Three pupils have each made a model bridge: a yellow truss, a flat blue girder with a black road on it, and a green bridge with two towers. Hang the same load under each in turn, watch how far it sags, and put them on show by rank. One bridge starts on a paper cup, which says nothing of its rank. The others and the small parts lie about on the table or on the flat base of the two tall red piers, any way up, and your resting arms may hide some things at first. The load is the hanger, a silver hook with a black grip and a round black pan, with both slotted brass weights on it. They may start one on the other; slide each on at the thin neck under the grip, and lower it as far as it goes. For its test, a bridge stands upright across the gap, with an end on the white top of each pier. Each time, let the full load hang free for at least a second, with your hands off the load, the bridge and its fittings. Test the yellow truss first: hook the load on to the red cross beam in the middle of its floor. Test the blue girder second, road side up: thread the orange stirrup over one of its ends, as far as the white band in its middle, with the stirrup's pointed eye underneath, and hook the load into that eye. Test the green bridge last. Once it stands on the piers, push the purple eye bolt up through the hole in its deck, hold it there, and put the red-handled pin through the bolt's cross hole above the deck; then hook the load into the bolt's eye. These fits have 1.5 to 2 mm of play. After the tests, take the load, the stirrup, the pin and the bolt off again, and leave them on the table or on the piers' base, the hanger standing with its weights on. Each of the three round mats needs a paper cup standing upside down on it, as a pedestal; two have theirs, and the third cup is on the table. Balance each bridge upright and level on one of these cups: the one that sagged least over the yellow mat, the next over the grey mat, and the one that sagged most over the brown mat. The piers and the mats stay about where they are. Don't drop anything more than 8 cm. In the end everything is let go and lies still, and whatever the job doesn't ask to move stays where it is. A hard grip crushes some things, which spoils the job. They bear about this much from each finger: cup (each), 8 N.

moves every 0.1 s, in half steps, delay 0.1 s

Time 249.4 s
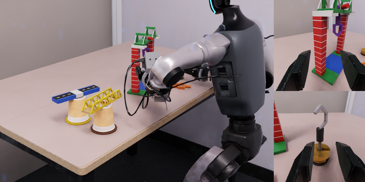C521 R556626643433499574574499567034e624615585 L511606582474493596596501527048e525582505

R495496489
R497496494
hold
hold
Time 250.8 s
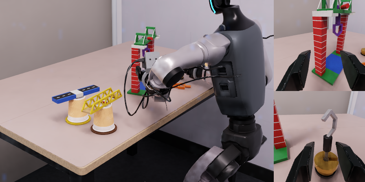C521 R550625645432499573573500568034e619617588 L511606582474493596596501527048e525582505

R494502517
R491500519
R494502515
R497502510498502500466
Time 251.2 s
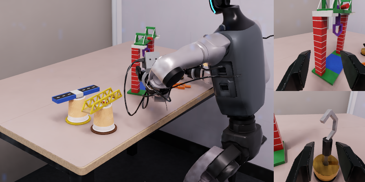C521 R548625647432499574574500568034e618618590 L511606582474493596596501527048e525582505

R501502506498500500466
R501500506500500500479
R499498504500500500488
R499498504500500500488
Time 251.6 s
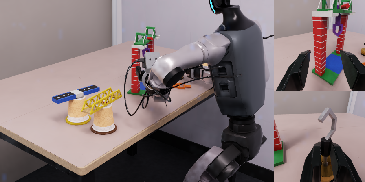C521 R548626648432500574574500568013e617618590 L511606582474493596596501527048e525582505

R499498504500500500488
R501498504
hold
hold
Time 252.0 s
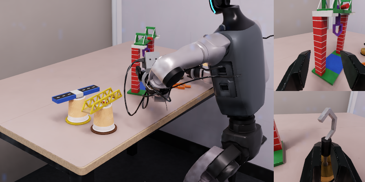C521 R548626648432500573573500568013e617618591 L511606582474493596596501527048e525582505

hold
hold
R498484498
R497468495
R483456477500486502490
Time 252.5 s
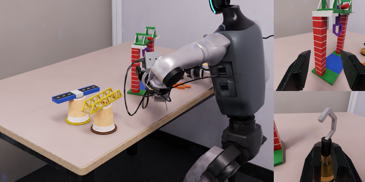C521 R548626648432501573573500568013e617618591 L511606582474493596596501527048e525582505

R467452459501474504490
R454458441499462504490
R445462430499454504490
R445468430499452504490
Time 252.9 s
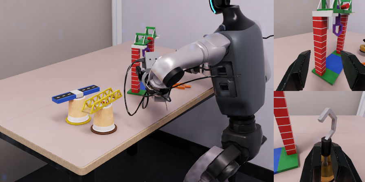C521 R543619642422501563563499578013e619617593 L511606582474493596596501527048e525582505

R445472430499450506490
R445480432497452506490
R447486434497452504490
R444494442500452502490
